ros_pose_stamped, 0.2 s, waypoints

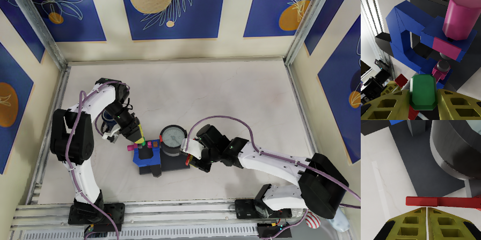R 172 -51 86, 17 54 -82, 95 -30 0, 0. L 251 140 124, -43 -52 -74, 81 14 -57, 25. Camera -175 -7 977, 51 0 -86, -3 -100 -1
right_pose: {position: {x: 0.1721, y: -0.0507, z: 0.0865}, orientation: {x: -0.768, y: -0.566, z: -0.242, w: 0.177}}
right_gripper: {position: 0.0000}
left_pose: {position: {x: 0.2506, y: 0.1400, z: 0.1235}, orientation: {x: -0.547, y: -0.755, z: 0.362, w: 0.022}}
left_gripper: {position: 0.0251}

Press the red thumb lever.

right_pose: {position: {x: 0.1724, y: -0.0508, z: 0.0867}, orientation: {x: -0.769, y: -0.565, z: -0.241, w: 0.177}}
left_pose: {position: {x: 0.2522, y: 0.1411, z: 0.1136}, orientation: {x: -0.549, y: -0.753, z: 0.363, w: 0.017}}
left_gripper: {position: 0.0000}
